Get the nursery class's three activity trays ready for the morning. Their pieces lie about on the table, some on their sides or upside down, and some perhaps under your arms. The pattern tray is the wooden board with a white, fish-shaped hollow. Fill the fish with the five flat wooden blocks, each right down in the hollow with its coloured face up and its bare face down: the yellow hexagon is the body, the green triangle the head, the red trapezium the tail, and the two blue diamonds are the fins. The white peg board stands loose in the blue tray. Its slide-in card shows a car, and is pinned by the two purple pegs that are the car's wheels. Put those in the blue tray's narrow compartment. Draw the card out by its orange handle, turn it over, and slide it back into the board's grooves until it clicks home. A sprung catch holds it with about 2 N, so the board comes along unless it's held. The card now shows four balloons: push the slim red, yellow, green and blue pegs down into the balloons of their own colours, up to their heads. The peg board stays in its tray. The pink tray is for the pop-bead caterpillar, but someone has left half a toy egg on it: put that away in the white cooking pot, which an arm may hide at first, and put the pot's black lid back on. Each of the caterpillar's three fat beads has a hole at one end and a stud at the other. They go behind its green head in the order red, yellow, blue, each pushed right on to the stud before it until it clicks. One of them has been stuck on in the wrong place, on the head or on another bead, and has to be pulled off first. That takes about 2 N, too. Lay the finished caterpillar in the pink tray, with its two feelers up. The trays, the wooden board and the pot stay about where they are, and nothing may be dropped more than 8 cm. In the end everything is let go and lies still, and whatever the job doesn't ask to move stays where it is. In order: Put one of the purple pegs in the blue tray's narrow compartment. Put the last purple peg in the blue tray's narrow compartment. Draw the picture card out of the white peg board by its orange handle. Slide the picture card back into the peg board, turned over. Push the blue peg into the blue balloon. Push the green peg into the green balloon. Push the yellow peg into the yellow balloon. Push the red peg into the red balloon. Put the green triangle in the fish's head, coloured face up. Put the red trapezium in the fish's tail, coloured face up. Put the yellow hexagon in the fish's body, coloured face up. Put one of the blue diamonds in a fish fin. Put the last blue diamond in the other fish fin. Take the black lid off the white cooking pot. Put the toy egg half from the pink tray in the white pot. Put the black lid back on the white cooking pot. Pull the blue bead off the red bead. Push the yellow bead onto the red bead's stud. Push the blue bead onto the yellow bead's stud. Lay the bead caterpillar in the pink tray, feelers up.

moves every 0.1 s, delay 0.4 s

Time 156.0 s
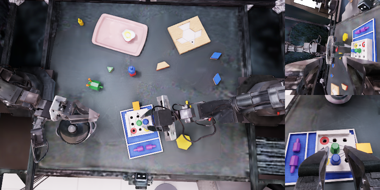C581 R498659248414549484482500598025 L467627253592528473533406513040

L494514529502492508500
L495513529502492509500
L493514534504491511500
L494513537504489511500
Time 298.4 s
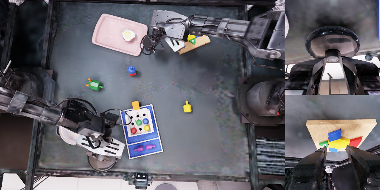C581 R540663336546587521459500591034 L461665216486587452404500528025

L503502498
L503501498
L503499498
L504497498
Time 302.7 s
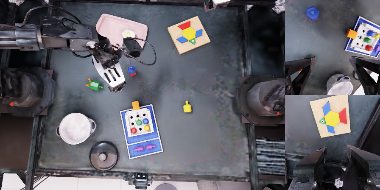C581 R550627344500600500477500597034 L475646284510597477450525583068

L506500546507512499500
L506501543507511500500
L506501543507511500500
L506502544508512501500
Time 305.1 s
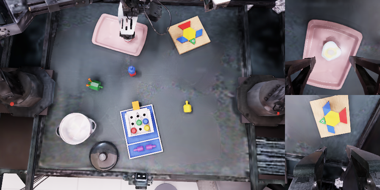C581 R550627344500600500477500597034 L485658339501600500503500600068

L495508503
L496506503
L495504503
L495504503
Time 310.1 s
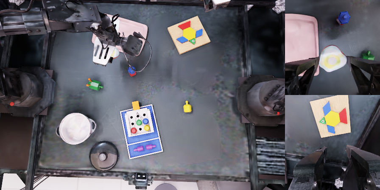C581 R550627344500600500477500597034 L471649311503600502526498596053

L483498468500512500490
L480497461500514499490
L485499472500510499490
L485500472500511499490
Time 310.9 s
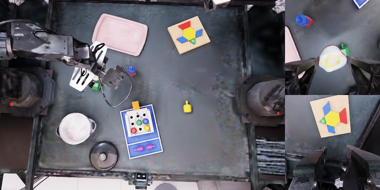C581 R550627344500600500477500597034 L461645290507600501549495587053

L483500468500515498490
L482500468500516499490
L481500466500518498490
L484501472500515499490
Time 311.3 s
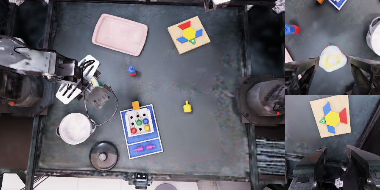C581 R550627344500600500477500597034 L455643278511599500563493578053

L483504470500516500490
L481505468500517500490
L484506474500515501490
L484512474501515503490
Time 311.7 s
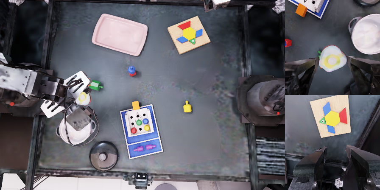C581 R550627344500600500477500597034 L450641267515599497576490564053

L482518472503516506490
L484517476503514506490
L484524477504513509490
L485531479506513511490
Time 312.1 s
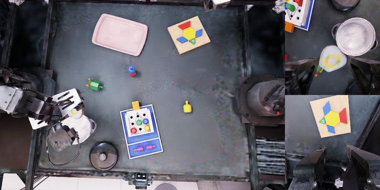C581 R550627344500600500477500597034 L445641257516599494586489549053

L486529480506512510490
L488532486504509507490
L493533491503505505490
L493534495503504504490
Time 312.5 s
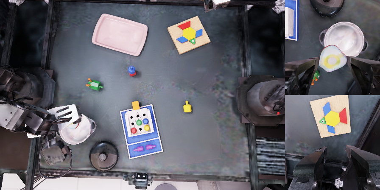C581 R550627344500600500477500597034 L441645249509599495593493535053

L492526498502503504490
L493523500502502503490
L494521502502501503490
L493521502502501503490
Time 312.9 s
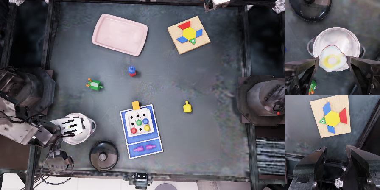C581 R550627344500600500477500597034 L439655243503600498597497526053

L493519502502501503490
L494517502
L493515503
L493513503
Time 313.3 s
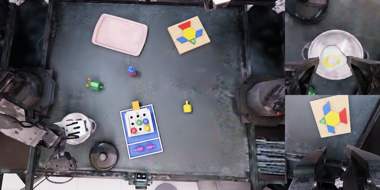C581 R550627344500600500477500597034 L438660242502600499597498524053

L493513503
L493513503
L493513503
L493511503
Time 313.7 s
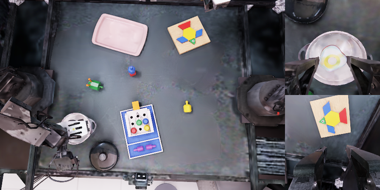C581 R550627344500600500477500597034 L438664242502600499597498524053

L493509503
L493507503
L492507503
L493507503
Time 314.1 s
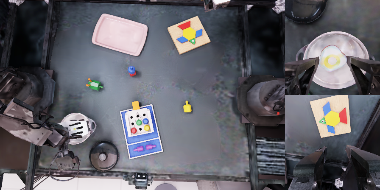C581 R550627344500600500477500597034 L439666242502600499597498524053

L493507503
L495505502
L497503501
L498502501
hold
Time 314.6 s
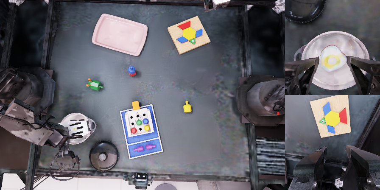C581 R550627344500600500477500597033 L438667242501600500597499524053

hold
hold
L500500500499499500514
L500499500499499500507
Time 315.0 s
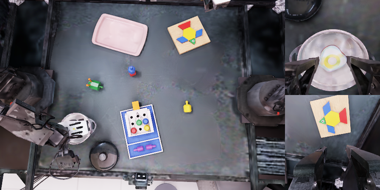C581 R550627344500600500477500597033 L437668243500600501597500523053

hold
hold
hold
hold
hold
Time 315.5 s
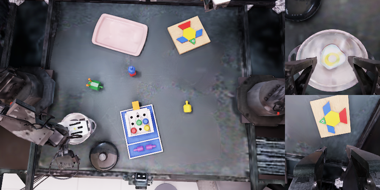C581 R550627344500600500477500597033 L437668243499600500597500523061

L501478500
L501457501
L512457490
L522466479501500500500
L520481482
L521492478501500500495
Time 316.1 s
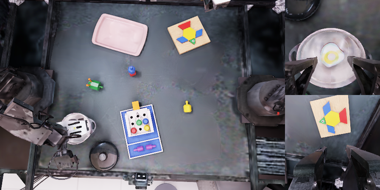C581 R550627344500600500477500597033 L436665243499600501597501523060

L525498473500500499495
L528500470
L529500468499500498500
L529501468
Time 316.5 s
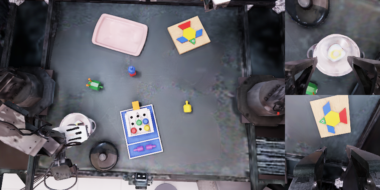C581 R550627344500600500477500597033 L441654239498600502597501523059

L527500469498500498500
L519499478
L516501481
L514503482
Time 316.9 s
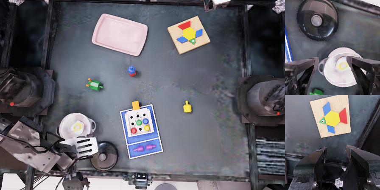C581 R550627344500600500477500597033 L450655230499600501597501523056

L513504482
L511503484
L510501486
L509502488
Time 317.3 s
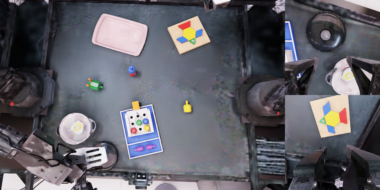C581 R550627344500600500477500597033 L456656223500600501597500523056

L508500489
L507499489
L506499490
L506499490
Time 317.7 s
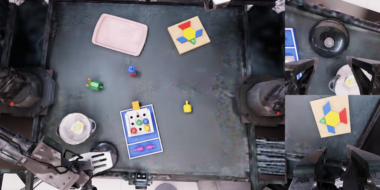C581 R550627344500600500477500597033 L459658220499600501597501523056

L506499490
L505498492
L504497492
L503496493
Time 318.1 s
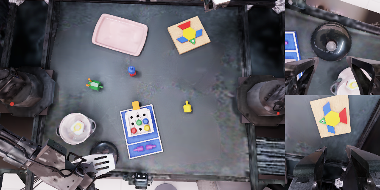C581 R550627344500600500477500597033 L461659218499600501597501523056

L502497493
L502497494
L501497494
L502497495
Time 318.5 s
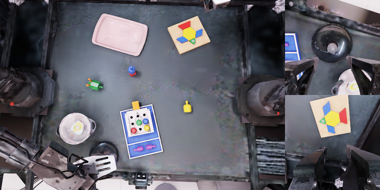C581 R550627344500600500477500597033 L461660217499600501597501523056

L501498497
hold
hold
hold
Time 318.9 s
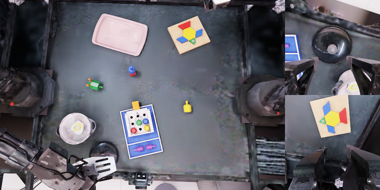C581 R550627344500600500477500597033 L462659216500600500597500523056

L501515500
L500530501501500500500
L499526502
L497519503
L496514504
L495511504
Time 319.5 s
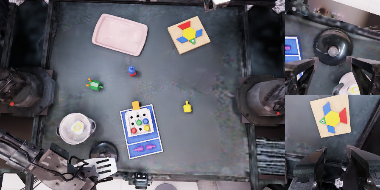C581 R550627344500600500477500597033 L463661215501600499597499524056

L496507504
L495505504
L495504504
L496504504
